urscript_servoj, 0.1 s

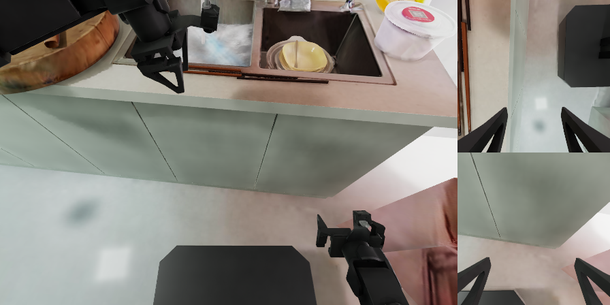R joints 38 7 -4 -108 -1 -2 14, 334 -269 -178, 83 -9 -54, -1 -99 14, 99. L joints 76 -38 -75 93 84 -37 -84, 543 118 107, 0 -24 -97, -100 2 0, 61. Torso joints 120. Base. Camera 218 23 377, 50 0 -87, 0 -100 0
servoj([0.6593, 0.1238, -0.0714, -1.8899, -0.0114, -0.0269, 0.2490]) # right
rq_move(2) # right
servoj([1.3251, -0.6604, -1.3083, 1.6259, 1.4724, -0.6538, -1.4727]) # left
rq_move(100) # left
set_torso([0.120])
set_base([0.000, 0.000, 0.0000])

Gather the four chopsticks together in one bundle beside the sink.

rq_move(101) # left
set_base([0.010, -0.001, -0.0096])
